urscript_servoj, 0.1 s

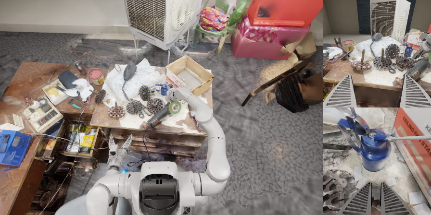R joints 30 -12 -110 -41 110 -38 -10, 739 -65 18, 46 17 -87, 35 -94 -1, 20. L joints 128 -4 -7 -163 -5 18 -6, 336 255 192, 92 -1 -38, 0 -100 2, 119. Camera -94 -14 1311, 50 1 -87, -1 -100 -1
servoj([0.5305, -0.2098, -1.9237, -0.7126, 1.9231, -0.6640, -0.1710]) # right
rq_move(212) # right
servoj([2.2329, -0.0783, -0.1261, -2.8520, -0.0828, 0.3094, -0.1133]) # left
rq_move(3) # left

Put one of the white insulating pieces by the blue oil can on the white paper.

rq_move(243) # right
